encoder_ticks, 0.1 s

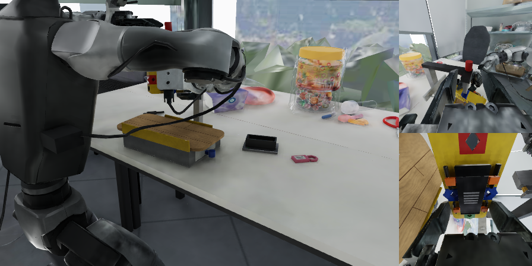R joints -62 -85 69 -8 -12 -41 -12, 274 -71 177, 35 91 -23, 18 17 97, 64. L joints -55 67 -26 -44 -93 21 5, 240 -30 302, 38 -93 1, -93 -38 2, 41. Camera -289 -607 359, 71 59 -38, 64 -77 0
1342,1077,2832,1959,1906,1579,1915,64,1422,2815,1754,1550,995,2281,2108,41

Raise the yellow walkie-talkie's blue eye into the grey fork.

1339,1164,2796,2078,1784,1480,1764,23,1422,2815,1754,1550,995,2281,2108,42
